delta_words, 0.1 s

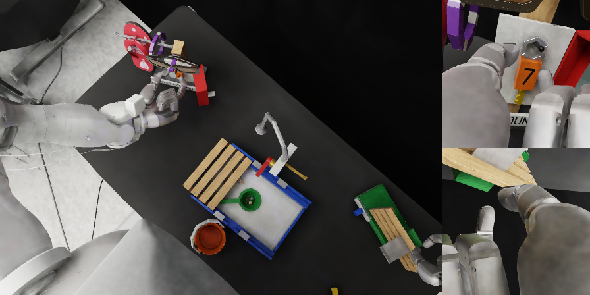R 468 802 -63, -12 96 25, -89 0 -45, 14, tips -39 -87 192, -35 -106 191, -19 -80 96, 0 -82 92, 20 -87 81. L -134 877 398, 38 -22 90, 83 50 -24, 31, tips -44 80 196, -41 118 197, -17 78 100, 1 80 93, 21 83 84. Camera 998, 0 98 21, 100 0 0

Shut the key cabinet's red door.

R tipaway 0 open 3t500499500i500501500l500500500 L left 1 up 1 near 5 tipaway 0 open 3i500500500r500500500
